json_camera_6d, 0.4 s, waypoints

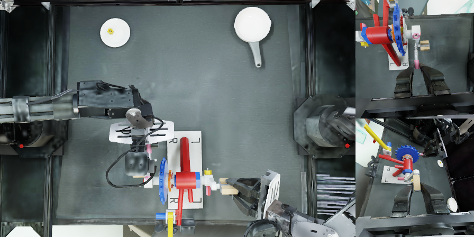R 126 163 599, -76 -24 61, -1 -93 -38, 16. L -79 75 675, 3 51 86, -100 4 1, 13. Camera 832, -1 -6 -100
{"right": {"position": [0.126, 0.163, 0.599], "rotation": [-0.651, 0.291, -0.701, -0.010, -0.927, -0.375], "gripper": 0.016}, "left": {"position": [-0.079, 0.075, 0.675], "rotation": [0.024, 0.860, -0.509, -0.999, 0.037, 0.014], "gripper": 0.013}}

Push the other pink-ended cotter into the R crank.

{"right": {"position": [0.126, 0.175, 0.600], "rotation": [-0.648, 0.294, -0.702, -0.014, -0.927, -0.375], "gripper": 0.015}, "left": {"position": [-0.079, 0.084, 0.662], "rotation": [0.014, 0.935, -0.355, -0.999, 0.024, 0.023], "gripper": 0.000}}
